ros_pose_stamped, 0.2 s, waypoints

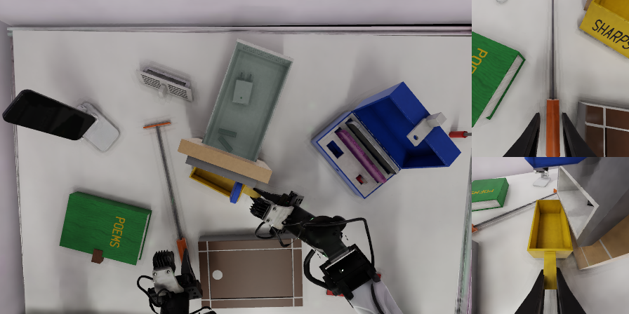R 400 -29 33, 39 76 -52, 89 -46 -1, 16. L 255 155 41, 59 13 -80, 18 -98 -2, 31. Camera 537 8 599, -8 2 -100, 0 -100 -2
right_pose: {position: {x: 0.4002, y: -0.0291, z: 0.0327}, orientation: {x: -0.745, y: -0.451, z: -0.416, w: 0.260}}
right_gripper: {position: 0.0160}
left_pose: {position: {x: 0.2551, y: 0.1550, z: 0.0412}, orientation: {x: -0.945, y: -0.083, z: -0.313, w: 0.040}}
left_gripper: {position: 0.0312}

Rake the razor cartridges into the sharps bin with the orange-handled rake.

right_gripper: {position: 0.0001}
left_pose: {position: {x: 0.2613, y: 0.1543, z: 0.0263}, orientation: {x: -0.945, y: -0.086, z: -0.314, w: 0.032}}
